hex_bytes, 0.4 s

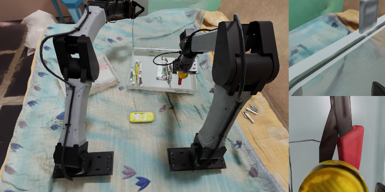R 215 560 461, 15 96 25, 99 -12 -11, 72. L -27 354 688, 76 27 59, 64 -16 -75, 61. Camera 603, 1 87 49, 100 -1 0

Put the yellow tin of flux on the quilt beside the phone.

7F68027FE7F87F580D4538007F87FB800800800620
